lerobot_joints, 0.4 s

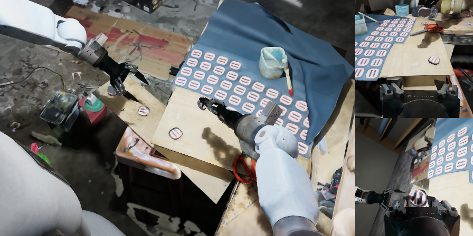R joints 33 41 -86 83 131 -30 -25, 574 -41 169, 22 87 -43, 36 -49 -80, 41. L joints 124 37 -55 -90 -80 -14 33, 520 187 85, 28 -72 -64, -94 -35 -2, 80. Camera 74 -363 963, 42 37 -83, 66 -75 0
{"right_j1.pos": 33.3, "right_j2.pos": 41.2, "right_j3.pos": -86.4, "right_j4.pos": 82.5, "right_j5.pos": 130.9, "right_j6.pos": -30.4, "right_j7.pos": -25.0, "right_grip.pos": 40, "left_j1.pos": 124.1, "left_j2.pos": 37.3, "left_j3.pos": -54.6, "left_j4.pos": -89.8, "left_j5.pos": -79.8, "left_j6.pos": -13.9, "left_j7.pos": 32.9, "left_grip.pos": 78}

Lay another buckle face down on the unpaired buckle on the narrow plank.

{"right_j1.pos": 32.1, "right_j2.pos": 40.1, "right_j3.pos": -88.6, "right_j4.pos": 81.2, "right_j5.pos": 134.8, "right_j6.pos": -30.2, "right_j7.pos": -35.3, "right_grip.pos": 26, "left_j1.pos": 121.3, "left_j2.pos": 32.7, "left_j3.pos": -56.6, "left_j4.pos": -92.7, "left_j5.pos": -80.7, "left_j6.pos": -19.3, "left_j7.pos": 36.2, "left_grip.pos": 78}
